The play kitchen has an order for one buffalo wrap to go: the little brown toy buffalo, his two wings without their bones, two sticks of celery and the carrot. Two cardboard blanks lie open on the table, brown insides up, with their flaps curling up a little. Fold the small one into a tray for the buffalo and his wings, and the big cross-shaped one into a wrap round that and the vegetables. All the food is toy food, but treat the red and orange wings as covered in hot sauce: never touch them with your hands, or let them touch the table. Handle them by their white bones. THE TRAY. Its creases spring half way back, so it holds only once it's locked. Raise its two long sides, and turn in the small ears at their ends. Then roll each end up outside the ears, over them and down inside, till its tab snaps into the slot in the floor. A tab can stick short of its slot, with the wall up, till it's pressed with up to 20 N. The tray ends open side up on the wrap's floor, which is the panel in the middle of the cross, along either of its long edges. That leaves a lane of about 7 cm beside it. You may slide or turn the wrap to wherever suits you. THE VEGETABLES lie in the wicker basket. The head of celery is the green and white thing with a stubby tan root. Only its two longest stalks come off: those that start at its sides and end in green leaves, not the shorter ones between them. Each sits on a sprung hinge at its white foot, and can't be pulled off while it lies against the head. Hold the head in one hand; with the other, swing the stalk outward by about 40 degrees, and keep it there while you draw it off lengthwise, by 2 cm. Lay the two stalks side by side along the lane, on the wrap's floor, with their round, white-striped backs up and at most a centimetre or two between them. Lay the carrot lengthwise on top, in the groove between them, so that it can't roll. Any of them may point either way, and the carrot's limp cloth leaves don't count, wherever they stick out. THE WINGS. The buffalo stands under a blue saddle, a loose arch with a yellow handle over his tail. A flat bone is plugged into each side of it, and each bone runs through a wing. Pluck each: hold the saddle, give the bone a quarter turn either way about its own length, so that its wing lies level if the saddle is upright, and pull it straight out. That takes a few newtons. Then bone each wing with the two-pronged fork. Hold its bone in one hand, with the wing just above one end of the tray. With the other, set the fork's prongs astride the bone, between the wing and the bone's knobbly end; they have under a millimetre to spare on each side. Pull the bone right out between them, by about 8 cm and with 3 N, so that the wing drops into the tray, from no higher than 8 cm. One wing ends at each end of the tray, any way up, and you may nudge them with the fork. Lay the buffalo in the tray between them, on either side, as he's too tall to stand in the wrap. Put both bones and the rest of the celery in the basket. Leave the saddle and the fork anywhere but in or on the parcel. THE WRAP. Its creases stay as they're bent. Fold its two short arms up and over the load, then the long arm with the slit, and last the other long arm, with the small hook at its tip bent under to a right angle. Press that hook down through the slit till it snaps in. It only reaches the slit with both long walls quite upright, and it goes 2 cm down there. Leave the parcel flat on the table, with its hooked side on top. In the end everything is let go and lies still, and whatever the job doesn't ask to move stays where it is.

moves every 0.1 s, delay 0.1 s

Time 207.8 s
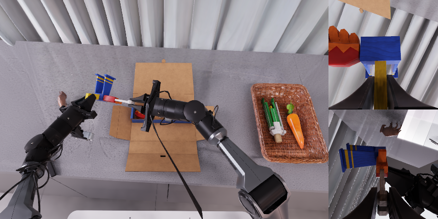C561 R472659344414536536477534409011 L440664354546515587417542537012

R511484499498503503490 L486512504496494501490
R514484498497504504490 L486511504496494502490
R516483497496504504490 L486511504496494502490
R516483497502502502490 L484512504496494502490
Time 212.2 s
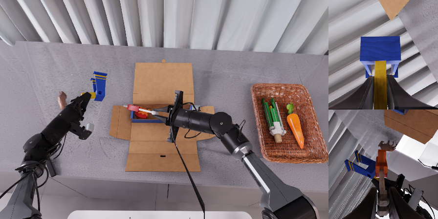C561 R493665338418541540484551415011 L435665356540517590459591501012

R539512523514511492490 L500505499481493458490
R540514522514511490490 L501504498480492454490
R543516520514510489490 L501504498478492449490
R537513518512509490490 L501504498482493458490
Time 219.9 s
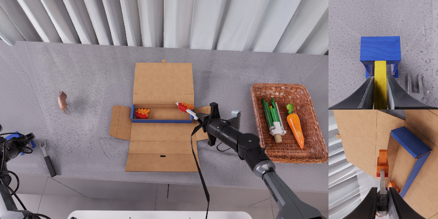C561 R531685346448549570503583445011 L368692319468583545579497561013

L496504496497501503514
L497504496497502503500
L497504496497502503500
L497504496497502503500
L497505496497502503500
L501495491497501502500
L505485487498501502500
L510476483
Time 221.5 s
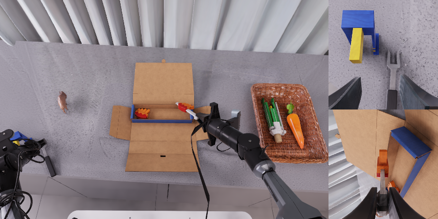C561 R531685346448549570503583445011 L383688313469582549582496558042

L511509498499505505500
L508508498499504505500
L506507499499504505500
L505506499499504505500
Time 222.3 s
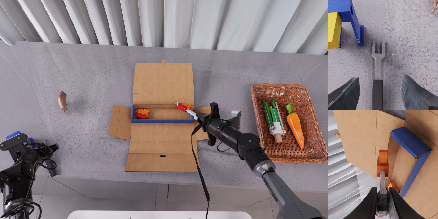C561 R531685346448549570503583445012 L390691313470580552585497553044

L498504499498502504500
L497503499498502504500
L496503499498502505500
L496503499498502505500
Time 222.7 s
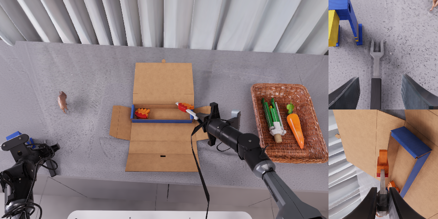C561 R531685346448549570503583445012 L391691313471580552585497553044

L496503499498502504500
L496503499498502504500
L497503499498503504500
L496503499498503504500
L496503499498502504500
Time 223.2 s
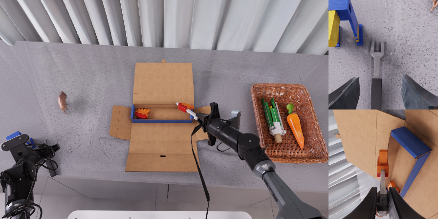C561 R531685346448549570503583445012 L391691313470580552585497553044

L496504499498502504500
L496503499498502504500
L496503499498501504500
L496503499498501504500
L496503499498502503500
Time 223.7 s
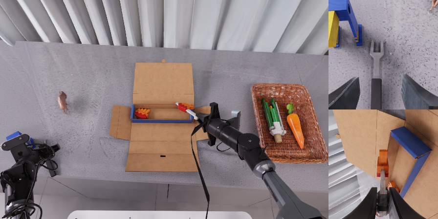C561 R531685346448549570503583445012 L391691313470580553585497553044

L496503499498502504500
L496503499498502504500
L496503499498502504500
L496503499498502504500
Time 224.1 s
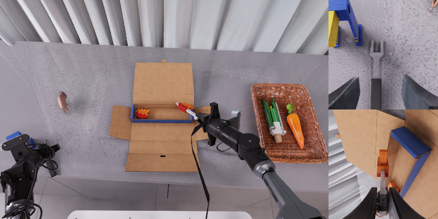C561 R531685346448549570503583445012 L391691313470580553585497552044

L496503499498502504500
L495503499498502504500
L496503499498502504500
L496503498498502504500
L495503498498502504500
L495503499498502504500
L496504499498502504500
L496504499498502503500
L495517499497502504491
L494529499497503505491
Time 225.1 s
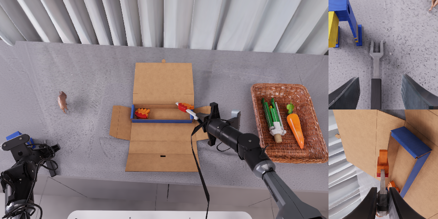C561 R531685346448549570503583445012 L391691313470580553585497552042

L493537499496504506495
L493536499496504506500
L493528499496504506500
L494524499497504505500
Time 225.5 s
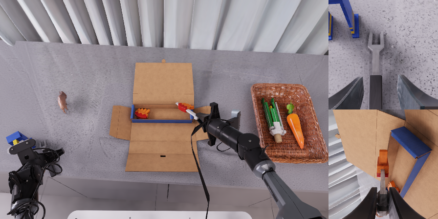C561 R531685346448549570503583445012 L391701312470580553586498551036

L494521499497503504500
L495520499497503504500
L496516499497503504500
L497515499497503504500
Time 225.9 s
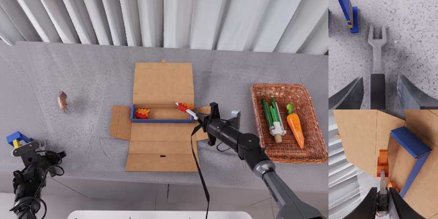C561 R531685346448549570503583445012 L390706312470579553586500550036

L497514499497503503500
L498515498497503503500
L498515498497503503500
L498513498497503503500
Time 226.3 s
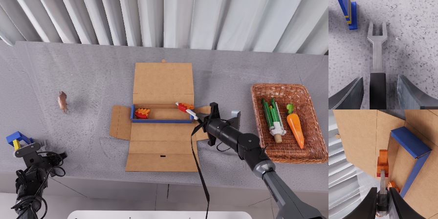C561 R531685346448549570503583445012 L390709312469579553586500550036

L498510499497503503500
L498508499497503503500
L498507498497503503500
L498506498497503503500
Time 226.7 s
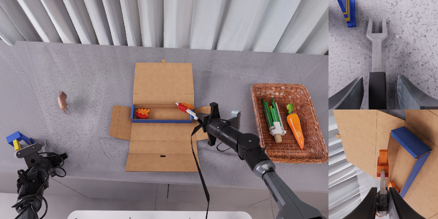C561 R531685346448549570503583445012 L390710312469579553587500550036

L498506498497503503500
L498506498497503503500
L498506498497503503500
L499506498497503503500
L499506498497503503500
L499505498498502502500
L498505499498502502500
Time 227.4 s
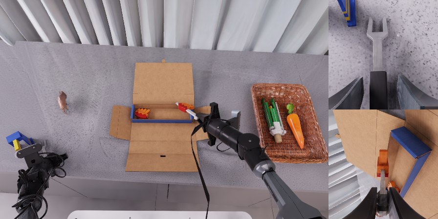C561 R531685346448549570503583445011 L390710312469579552587501549036

L499504499498502502500
L499504499498502502500
L499504499498502502500
L499504498
L499504498
L499504499
L499503499
L499503499
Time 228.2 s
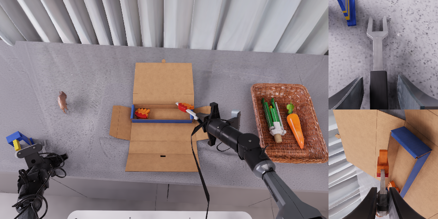C561 R531685346448549570503583445011 L390711312469579552587502549036

L499504499
L499503499
L499503499
L499504499
L499504499
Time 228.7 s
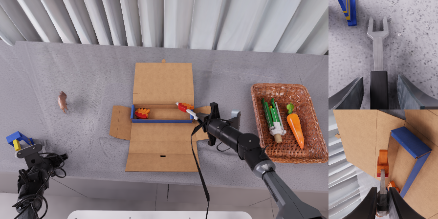C561 R531685346448549570503583445011 L390711312469579552587502550036

L499504499
L499504499498502501488
L499504499498502501488
L499503499499502501494
L500502499
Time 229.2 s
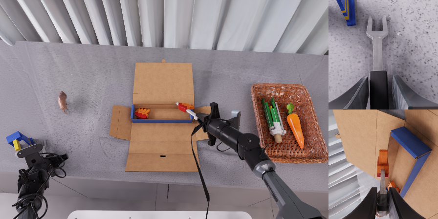C561 R531685346448549570503583445011 L390711312469580552587503548025

L500502499
L500502499
L500502499499500501494
L500502499499500501494
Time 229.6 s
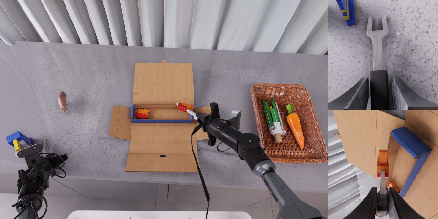C561 R531685346448549570503583445011 L390711312469580552588503548023

hold
hold
hold
hold
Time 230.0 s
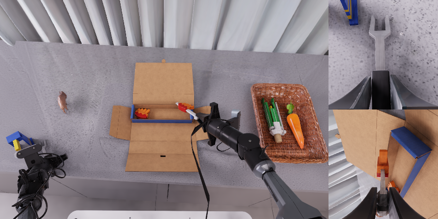C561 R531685346448549570503583445011 L389711312468580552587502550019

L501501500499502501494
L501501501500501501494
L501501501500501500495
hold
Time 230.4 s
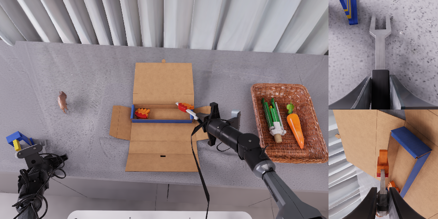C561 R531685346448549570503583445011 L389711312468580551587503549018

hold
L500501500500500500482
hold
hold
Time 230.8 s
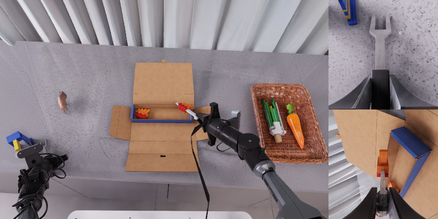C561 R531685346448549570503583445011 L389711312468580552588504548018

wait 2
L500490500
L499480500
L507470503502506505490
L515463507506512510490
L522460509508517514490
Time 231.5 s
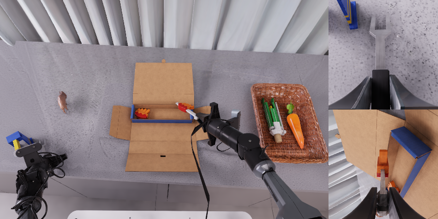C561 R531685346448549570503583445011 L391707312468579553589504546018

L524459509509518516490
L525461509508519516490
L526463508508519515490
L528467508507519514490
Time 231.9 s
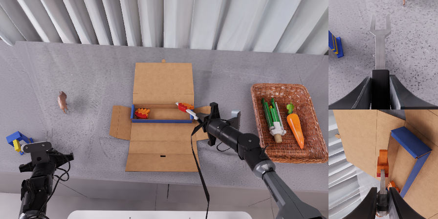C561 R531685346448549570503583445011 L399696315470568567595514528018

L530468509507520515490
L532471510506521515490
L534473511506521514490
L536476512504521513490
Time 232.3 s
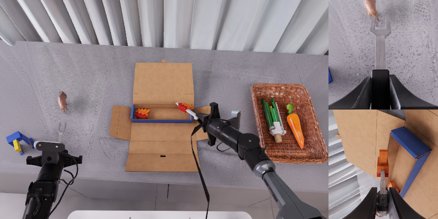C561 R531685346448549570503583445011 L409689318478561576596526507018

L538479512504522513490
L539481512503522513490
L539484512502521514490
L541484513502521514490
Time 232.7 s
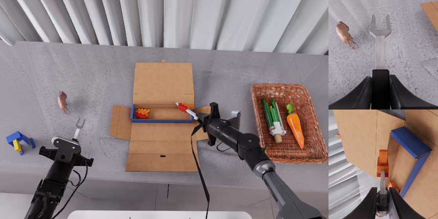C561 R531685346448549570503583445011 L423685321491557582591538484018

L541486513502520514490
L541487513503520514490
L541486513503519514490
L527488510503513510490
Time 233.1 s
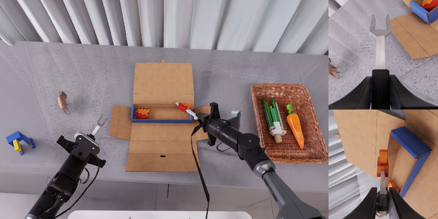C561 R531685346448549570503583445011 L437683325504556583578550463018

L528486510504512510490
L532486511504513511490
L527486510504511510490
L528485510505510510490
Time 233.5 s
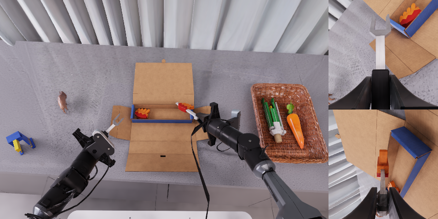C561 R531685346448549570503583445011 L448682328512555582565558451018

L531485511505511511490
L527485510505510510490
L529485511506510510490
L532485511507510510490
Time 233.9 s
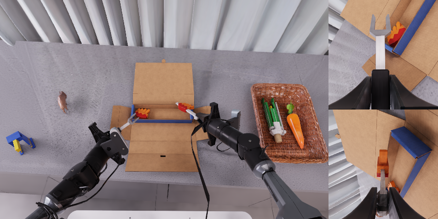C561 R531685346448549570503583445011 L460680330519555582553565445018

L532484511507510510490
L534482512508509509490
L535481512508509509490
L535481513509509509490
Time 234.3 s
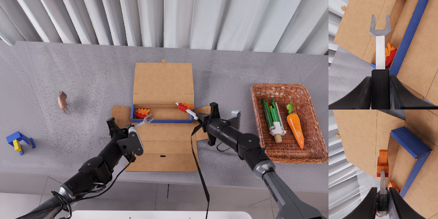C561 R531685346448549570503583445011 L473679333526553581538571441018

L534482513509508509490
L534483514510508510490
L531483513510507509490
L519482511509504507490
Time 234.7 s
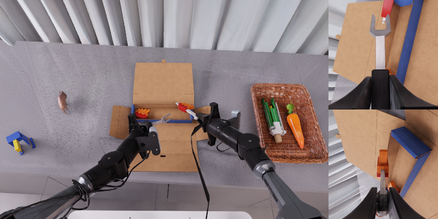C561 R531685346448549570503583445011 L488680336531552579523577440018

L511487510508502506490
L506491510507501507490
L504492509506500506490
L502490509506500505490
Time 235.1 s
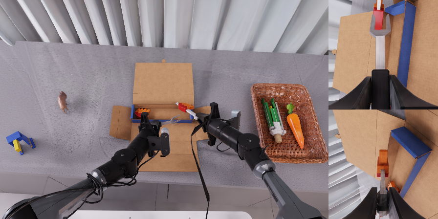C561 R531685346448549570503583445011 L494683338533553579513580441018

L500486508506499504490
L499484508507499504490
L498483508507498503490
L498483508507498503490
